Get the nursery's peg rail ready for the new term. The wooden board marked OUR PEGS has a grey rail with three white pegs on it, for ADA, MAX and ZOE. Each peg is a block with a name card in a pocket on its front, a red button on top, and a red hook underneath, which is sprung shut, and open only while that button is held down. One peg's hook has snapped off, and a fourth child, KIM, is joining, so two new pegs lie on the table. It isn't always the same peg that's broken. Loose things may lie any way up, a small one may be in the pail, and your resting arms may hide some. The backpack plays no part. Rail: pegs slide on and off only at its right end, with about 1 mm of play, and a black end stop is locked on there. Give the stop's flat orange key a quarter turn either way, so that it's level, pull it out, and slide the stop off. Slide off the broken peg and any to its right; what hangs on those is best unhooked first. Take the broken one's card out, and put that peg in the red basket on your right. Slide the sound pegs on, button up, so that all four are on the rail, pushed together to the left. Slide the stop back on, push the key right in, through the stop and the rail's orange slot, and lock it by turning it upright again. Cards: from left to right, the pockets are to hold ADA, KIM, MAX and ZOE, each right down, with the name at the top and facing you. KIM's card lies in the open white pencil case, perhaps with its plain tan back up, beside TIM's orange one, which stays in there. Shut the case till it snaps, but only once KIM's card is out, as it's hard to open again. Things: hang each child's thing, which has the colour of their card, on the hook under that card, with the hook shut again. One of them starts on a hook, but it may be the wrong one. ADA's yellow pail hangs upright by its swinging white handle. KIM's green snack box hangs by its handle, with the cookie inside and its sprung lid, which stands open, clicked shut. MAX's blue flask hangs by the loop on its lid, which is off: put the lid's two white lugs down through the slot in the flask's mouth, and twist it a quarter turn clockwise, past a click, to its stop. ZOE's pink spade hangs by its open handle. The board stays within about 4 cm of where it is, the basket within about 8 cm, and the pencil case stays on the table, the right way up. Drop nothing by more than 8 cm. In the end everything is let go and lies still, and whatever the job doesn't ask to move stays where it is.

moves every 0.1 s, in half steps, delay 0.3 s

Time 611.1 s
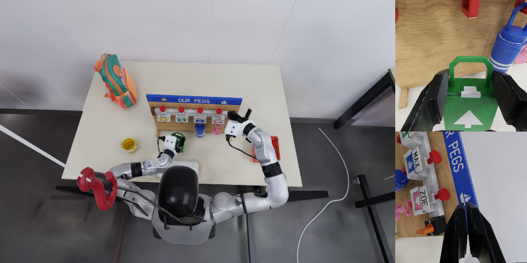C563 R529682368447532578524417550000e566684289 L478734366533527590594497466046e419714310

R463512526480508497500 L510462502528490495490
R435510529476502498500 L515458500533490494490
R467510523482506498500 L508464500526492494490
R464514520483506494500 L504472499517496496490
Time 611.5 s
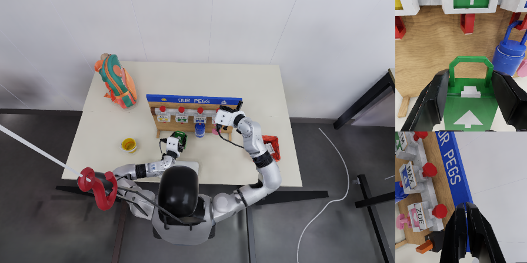C563 R518681374449542575525424560000e561683302 L481730367527512595596499473046e423718311

R456516520485506488500 L502480500509500496490
R431518520483502485500 L502482499507502498490
R463516517488506489500 L504484499505502497490
R467518516489510485500 L504482499505502497490
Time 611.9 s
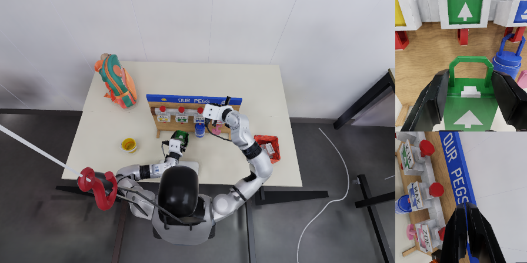C563 R507682377449552569522430568000e553680310 L481728367523504597597501477046e426721312

R453520513491508479500 L504484499505502497490
R443520514490508475500 L504486501
R473514516494510482500 L502490500
R483514516497512479500 L502494500
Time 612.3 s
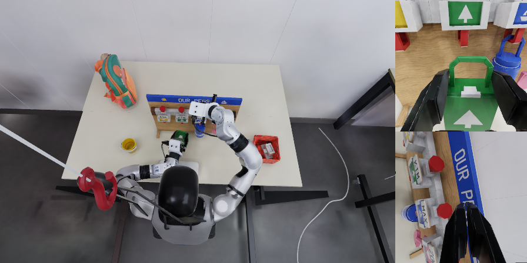C563 R496685378454561565516434573000e543677315 L481727367524503597597500476046e425721312

R484510514502512478500
R476508513502510476500
R486506513503510480500
R499502512503510486500
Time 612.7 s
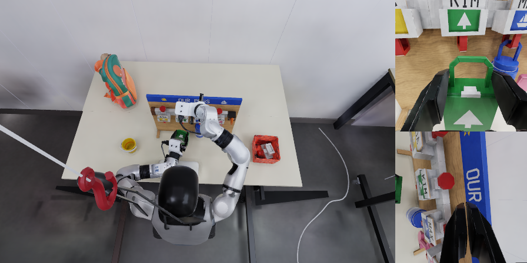C563 R489688379462568563511435576000e534674318 L481726367524501597597500476046e425721312

R501500511506510485500
R499498510506510483500
R497496512507510481500
R501496513509512482500
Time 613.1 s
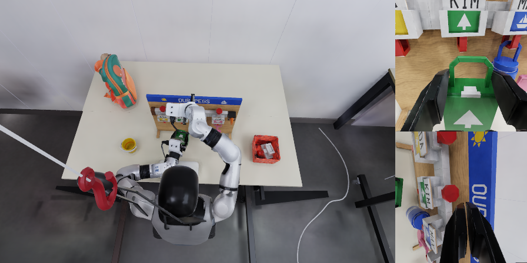C563 R484690379472571564506434575000e525672319 L481726367524501597597500476046e426721312

R499496512509510482500
R503494511508510485500
R509492513507508489500
R514490512506506493500
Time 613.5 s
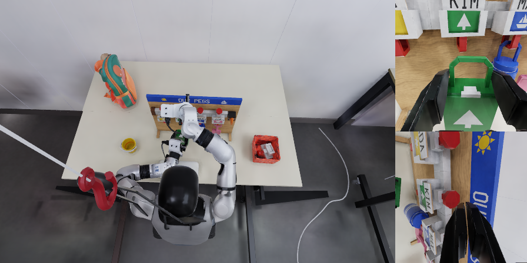C563 R481691379480572566501432574000e520671318 L482726367524501597597500476046e426721312

R512490509505506495500
R511492507505504497500
R511492507505504497500
R509494506505504497500
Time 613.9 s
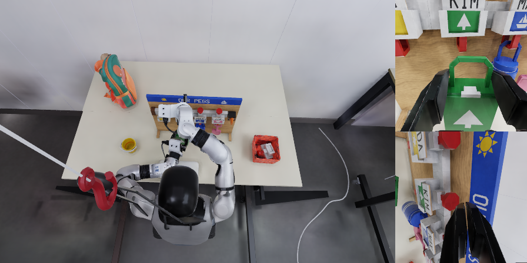C563 R481691380483572567500432573000e517671318 L482726367524501597597500476046e426721312

R507494504
R505496503
hold
hold
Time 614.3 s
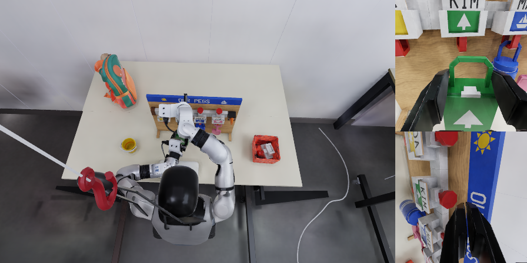C563 R481690381485571568500431572000e517671318 L482726367524501597597500476046e426721312

hold
R500520500 L499500510
R502538500 L499498518
R499538498 L498498518
R493532494 L498498518500498498490
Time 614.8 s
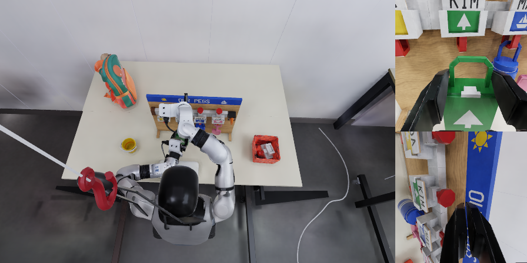C563 R482690381486570569500430571000e517671318 L482725367524501597597500476046e426721312

R493528496 L499498518
R495530495 L499498520
R495518497 L497498514
R493520494495498503500 L496500507
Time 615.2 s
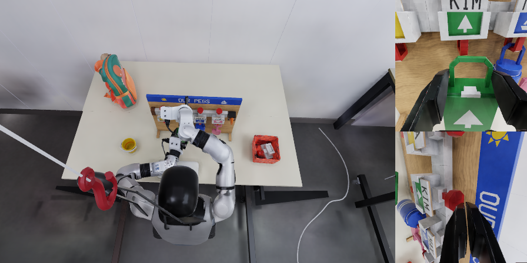C563 R483697381487570570500429571000e519674319 L482725370524501597597500476046e426720313

R493524494493498502500 L497498503
R494528492493498502500 L497498503
R494528492495498503500
R494528492495498503500
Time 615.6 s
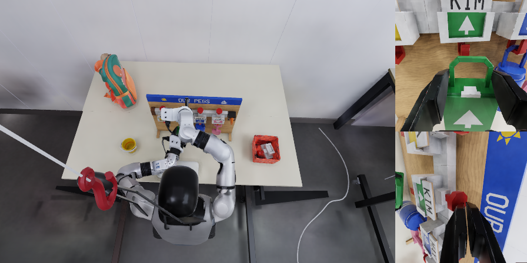C563 R483699382487569571500428570000e520675320 L482725372524501597597500476046e427720314

R494524492493498502500
R494518492493498502500
R494514492493498502500
R494514492493498502500
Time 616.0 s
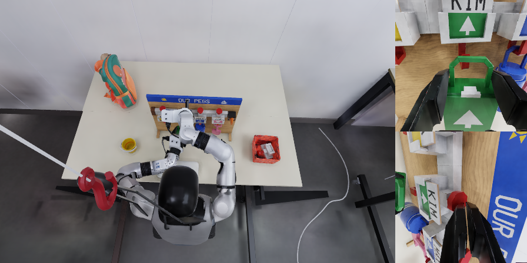C563 R483701382487569572500428569000e521677321 L482725372524501597597500476046e427720314

R494512492493498502500
R494512492493498502500
R494510492493498502500
R495508495
R495506497
R497504497
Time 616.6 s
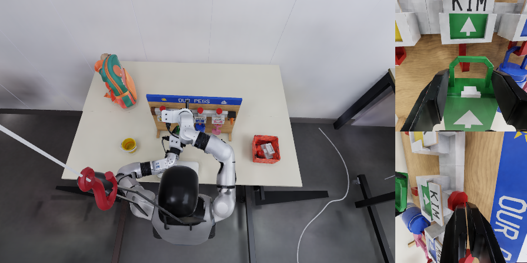C563 R483702382486569571501429570000e521677321 L482725372524500597597499476046e427720314

R499504498
R499504498
R499504498
R499504498
R499504498 L501500504
R499504498 L501500511
R498504500 L500500515
L502500515
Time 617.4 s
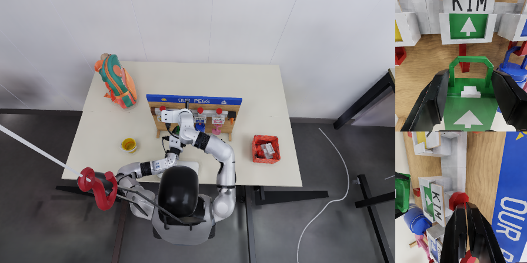C563 R482702381486570570501429571000e521677321 L482725372524500597597500476046e427720314

L502500515
L503500513
L503500513
L504500516
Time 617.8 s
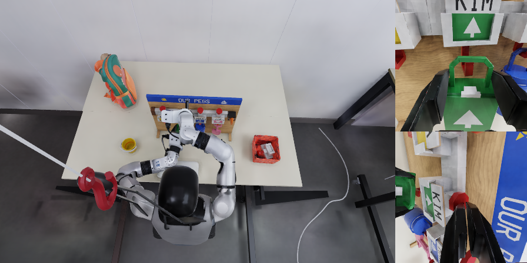C563 R482702381485570570501429571000e521677321 L481725375523500597597500477046e427720314

L504500516
L502500515
L502498515
L505498514
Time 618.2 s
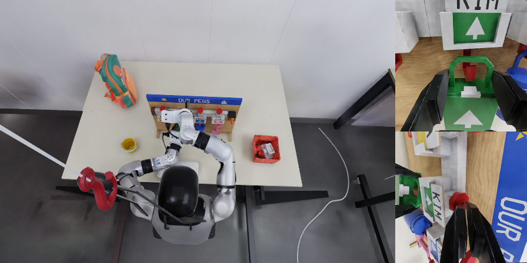C563 R482702381485570570501429571000e521677321 L482725378523501597597500477046e428720315

L504498509
L501500504
hold
hold
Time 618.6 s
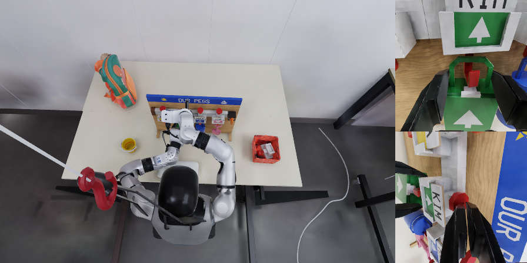C563 R482702381485570570501429571000e521677321 L482725380523501597597500477046e429720316

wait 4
R499486498
R499468498
R502452500
R507442506
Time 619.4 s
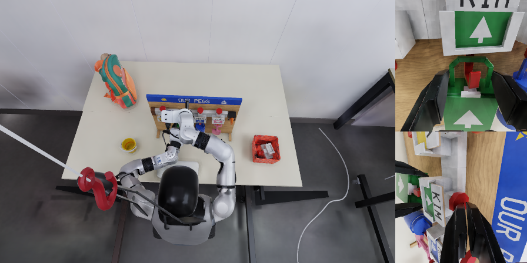C563 R482702381485571569501430572000e520676321 L482725380523501597597500477046e429720316

R513422491507502498500
R517402473507502498500
R517424482509504498500
R517458498506506500500
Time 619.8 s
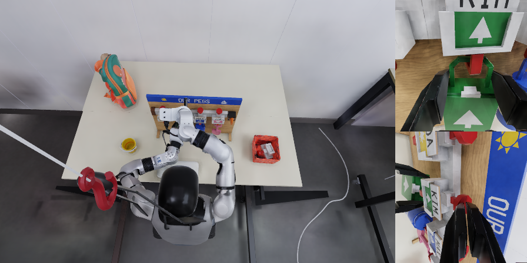C563 R481695379484573566500433574000e519672318 L482725380524501597597500476046e429720316

R514484510506506501500
R512484509508506500500
R508482508508504500500
R508482508508504500500
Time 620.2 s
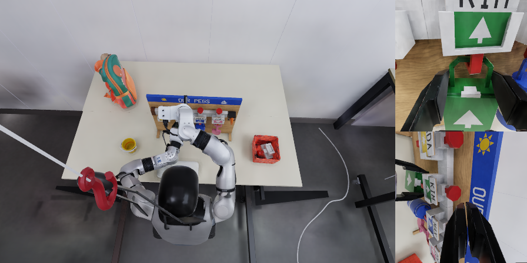C563 R482687375484573566499433574000e519668316 L482725380524501597597499476046e429720316

R508484508508504500500
R507488506506502500500
R505492503
R503496503
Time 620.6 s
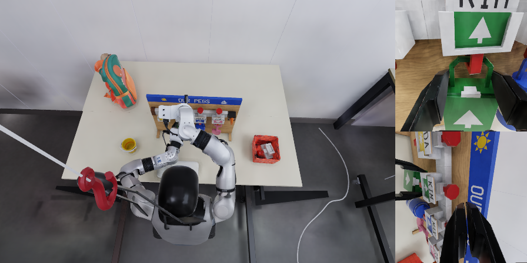C563 R482686376485572568500432573000e519667316 L482725380524501597597499476046e429720316

hold
hold
hold
L500500500502500500516
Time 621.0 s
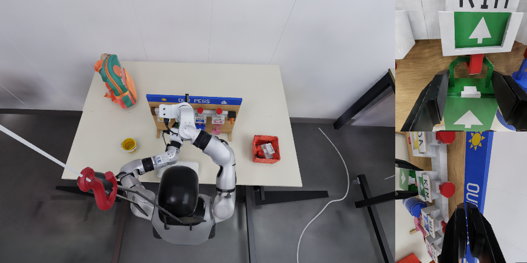C563 R483685377486571569500430572000e519667315 L482725380524501597597499476046e429720316

L500500500502500500516
L500500500502500500514
hold
hold
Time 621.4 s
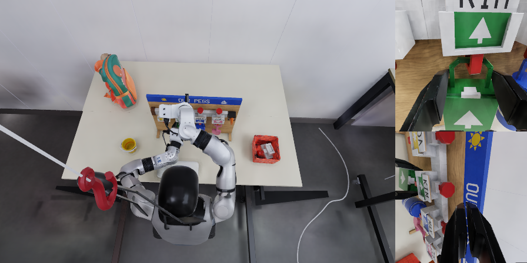C563 R483685377486571569500430572000e519667315 L482724380524500597597499476059e429720316

hold
hold
L493504469
L484504440498498500500
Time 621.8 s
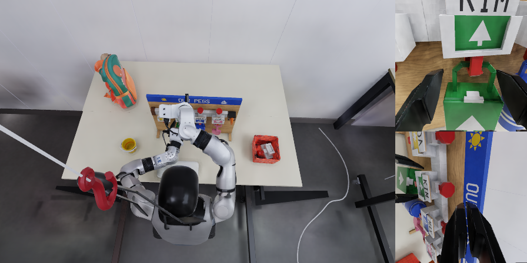C563 R483685377486571569500430572000e519667315 L482724380523499597597499476061e429720315

L489502446
L476492455502494486469
L458484461502484476469
L442478461504478466482
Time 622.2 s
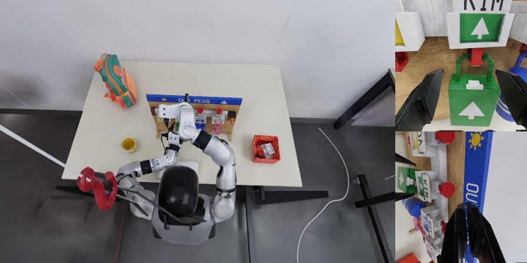C563 R483685377486571569500430572000e519667315 L480725375522500597597499478061e427720313

L442474469507476465500
L438480474507474465500
L440484475507474463500
L438492474505474462500
